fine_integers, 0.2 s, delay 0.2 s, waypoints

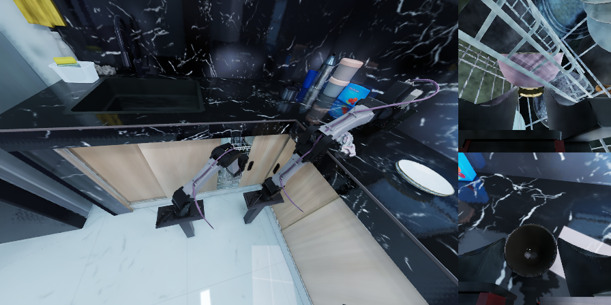R 92 -730 71, 18 -95 -24, -98 -18 -1, 86. L 396 -100 -371, 99 11 -13, -17 66 -73, 42. Camera -260 122 335, 65 -23 -72, -22 -97 11
9218,-73010,7140,15339,-12798,12090,8576,39601,-9980,-37144,-7797,15472,-5313,4211

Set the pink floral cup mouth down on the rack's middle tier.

9148,-73067,7077,15304,-12739,12111,8674,39513,-10370,-36744,-7546,15817,-5142,0
